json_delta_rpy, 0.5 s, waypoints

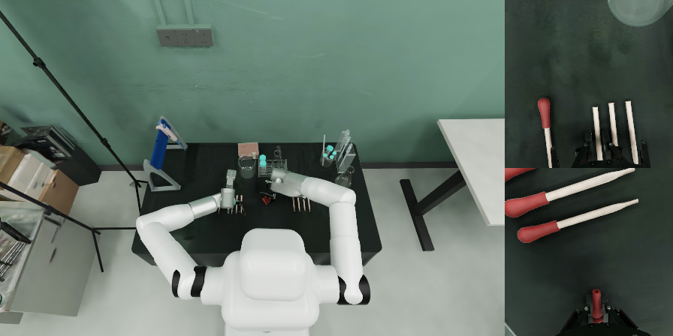R 480 -33 10, 1 9 -100, -98 19 1, 11. L 449 175 12, 34 2 -94, 2 -100 -1, 15. Camera -120 35 1283, 53 3 -85, 4 -100 -1

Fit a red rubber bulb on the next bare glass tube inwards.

{"right": {"position": {"x": -4.7, "y": 5.9, "z": 24.4}, "rotation": {"roll": 3.0, "pitch": 2.3, "yaw": -7.3}, "grip": 0.00}, "left": {"position": {"x": 0.1, "y": 0.0, "z": -3.5}, "rotation": {"roll": 0.0, "pitch": -0.1, "yaw": 0.0}, "grip": 0.00}}
